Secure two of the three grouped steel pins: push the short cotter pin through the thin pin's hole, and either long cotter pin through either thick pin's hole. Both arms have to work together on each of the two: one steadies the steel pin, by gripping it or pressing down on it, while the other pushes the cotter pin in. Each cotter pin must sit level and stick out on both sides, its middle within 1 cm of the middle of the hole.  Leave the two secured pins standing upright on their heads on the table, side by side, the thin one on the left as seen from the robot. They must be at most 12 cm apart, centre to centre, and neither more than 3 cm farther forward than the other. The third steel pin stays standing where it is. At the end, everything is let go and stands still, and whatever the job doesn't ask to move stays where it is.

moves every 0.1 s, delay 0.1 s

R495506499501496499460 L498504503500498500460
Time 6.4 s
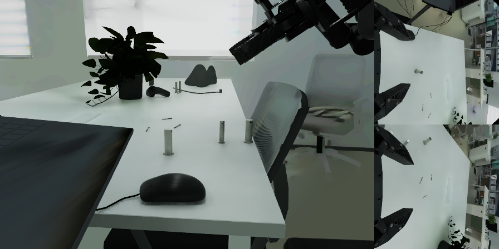C514 R534510521418558497496500600108e656495543 L520512413421557521526500597108e636501376

R490513498501492498460 L495508507500496500460
R484521500503488497460 L492516513501494499460
R480526499504484496460e476479548 L490519516501493498460e491505507
R478529499504482495460e470476549 L489523521501491498464e488506508
R477530500504482495460 L486526521500490498474
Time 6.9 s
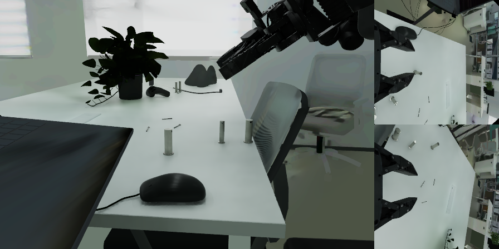C514 R526521520425563479472498596048e649490557 L515518417419558509512501599049e634503381

R486518501503490497470 L493518518501495498487
R486518501503490497484 L493516518501495498500
R482524497503485496494 L488521516500491499500e487505510
R485517503503490497500 L492516517501495499500e487502499
R485517501503490497500 L492518516500495498500
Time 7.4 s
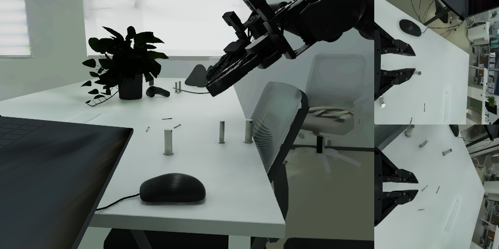C514 R518531519435568467452496588019e636482569 L511527425420560500500500600037e629506388

R481524497503485496500 L488521517500491499500
R485517501503490498500 L493517517501495499500e487503506
R484516501503490498500 L493517516501494498500e484502502
R482524498503485496500 L487521515499491498500
R485516502502490497500 L492516516500495499500
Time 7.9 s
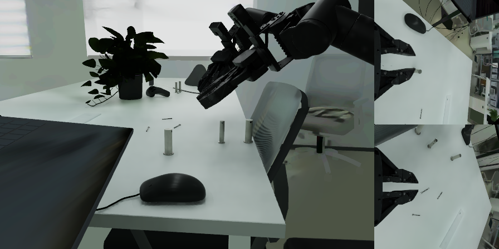C514 R511542518448573456432497574019e623479572 L506536432422561488485500599037e623507392

R484515501502491498500 L492515514500495499500
R483520499503487497500 L490518514500492499500e480502509
R485517499502490497500 L493516515501494499500e479501502
R485512499502492498500 L493512510499497499500
R487512499502492498500 L494510508499497499500
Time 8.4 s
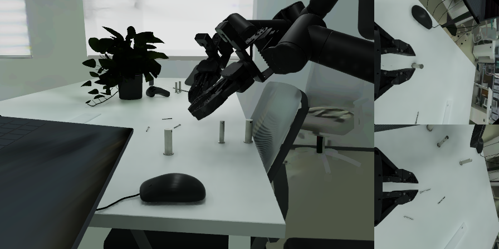C514 R504550518461577450420498560019e610478570 L502543437424562480475500597037e616508397

R489511498501493499500 L495508508500497499500e485500500
R491509499501494499500 L497507505500497499500e484499493
R493509500501495498500 L496506503
R495504499 L498504504
R496503499500498500500 L499504503500499500500
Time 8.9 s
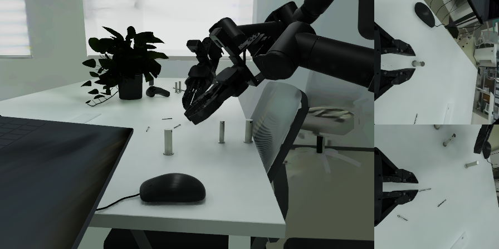C514 R500555517467579448415500552019e603479567 L501546440426563478471500596037e611508398

R496504499500497500500 L498503503e487498493
R496505500501497499500 L498504503500498500500e484498491
R495505500501497499500 L496503501
R495505499501497500500 L498504504499499499500
R497503499 L499504502
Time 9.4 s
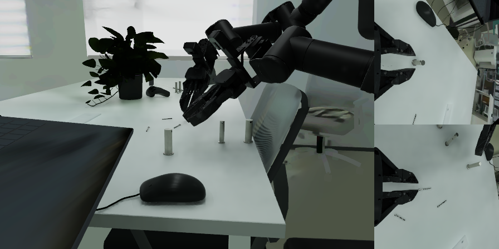C514 R498557517471580447412500548019e600479565 L500547441426563475468500595037e607508396

R499501499 L499502502e493499496
Le495499494
hold
hold
hold
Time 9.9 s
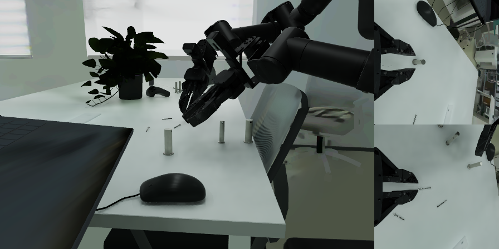C514 R498557517471580447412500548019e598480563 L500548442427563475468500595037e605507396

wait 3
R497505495500498499500 L494508497
R494509490500496499500 L487517495
R491512485499495500500 L483521492
R491512487499495500500 L484519492500499501500
R493510490500496500500 L487514494e485497493
R495507494 L490512495e484496491
